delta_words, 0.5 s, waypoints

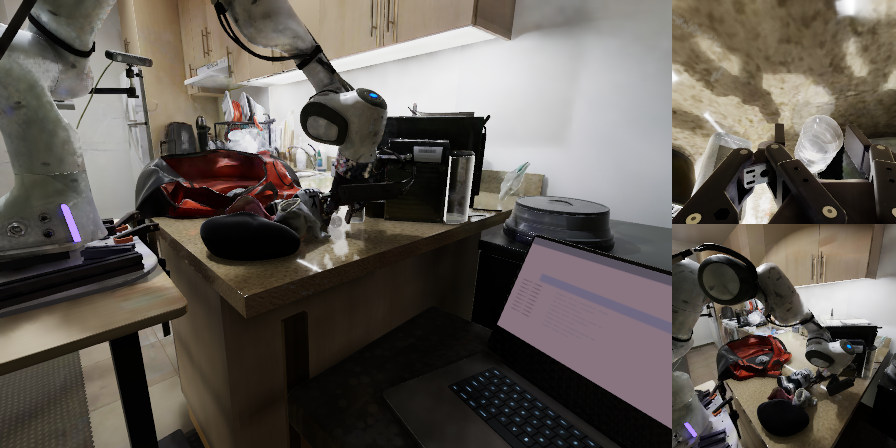R 3 226 858, -20 87 46, -92 0 -39, 54. Camera 247, 0 27 96, 100 0 0

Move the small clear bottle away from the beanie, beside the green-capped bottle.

R left 1 near 1 tipaway 0 close 1
